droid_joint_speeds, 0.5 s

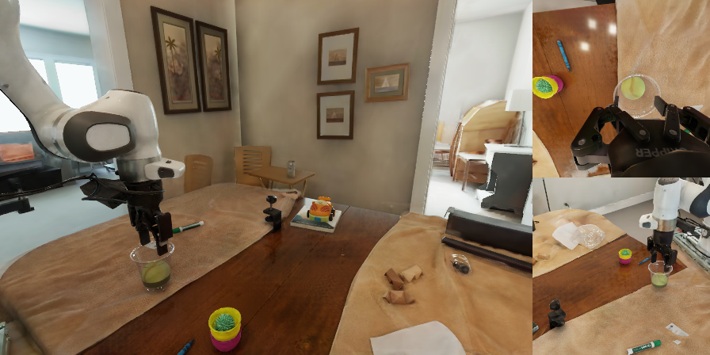R joints -9 -10 31 -159 9 151 4, 360 134 119, 1 -1 -100, -19 98 -1, 73. Camera 204 -449 435, 63 73 -27, 75 -66 -1

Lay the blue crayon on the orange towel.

[-0.03, -0.21, -0.29, -0.17, 0.02, -0.06, -0.43, 0.19]
